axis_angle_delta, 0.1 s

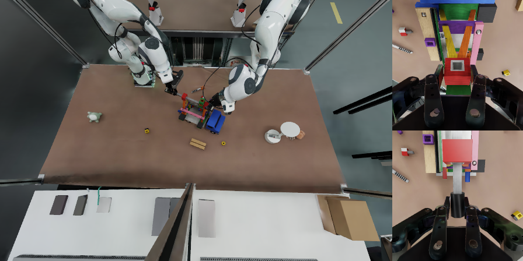R 332 -143 283, 8 15 -99, 91 -42 1, 24. L 439 99 292, -20 -45 -87, 91 -41 0, 41. Camera 877 25 1053, -31 0 -95, -2 100 0

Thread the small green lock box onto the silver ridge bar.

right position: -0.2 -0.3 0.2; rotation: 0.98 0.04 0.20 2.5; gripper: 0.0
left position: 0.4 0.3 0.0; rotation: 0.03 -0.78 0.62 0.6; gripper: 5.8
